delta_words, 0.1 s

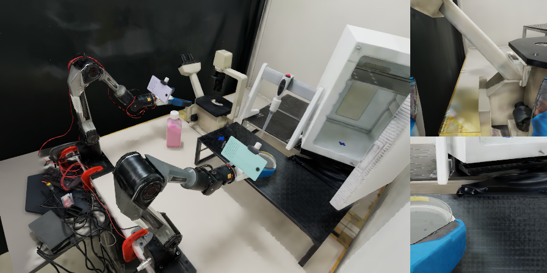R 286 584 647, 78 12 62, 62 0 -78, 95. L -51 613 1151, 72 10 69, 68 9 -73, 139. Camera 855, 7 60 79, 99 -12 0

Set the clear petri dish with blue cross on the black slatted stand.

R left 4 down 18 away 3 ccw 1 close 35 L right 0
